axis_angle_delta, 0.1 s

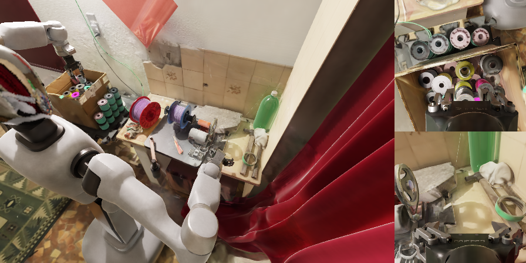R 501 -456 118, 81 4 -59, -6 -99 -14, 101. L 415 532 304, 0 4 -100, -100 7 0, 46. Camera -81 -614 1062, 53 31 -79, 51 -86 0

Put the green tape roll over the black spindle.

right position: 1.6 -5.4 -2.3; rotation: 0.15 -0.10 -0.98 12.7; gripper: 10.2
left position: 0.0 0.0 0.0; rotation: 0.84 -0.53 -0.11 0.1; gripper: 4.7
